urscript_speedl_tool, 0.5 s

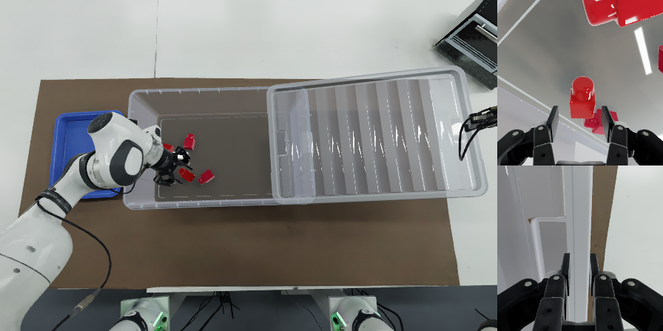R 638 619 217, 12 99 0, 99 -12 5, 21. L -223 832 109, 36 90 -25, 56 1 83, 56. Camera 879, 1 99 17, 100 -1 0

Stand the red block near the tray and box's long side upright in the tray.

speedl(in_tool([0.000, 0.000, 0.000, 0.00, 0.00, 0.00]), a=5) # right
rq_move(255) # right
speedl(in_tool([0.010, 0.000, 0.022, -0.01, 0.01, 0.00]), a=5) # left
rq_move(93) # left
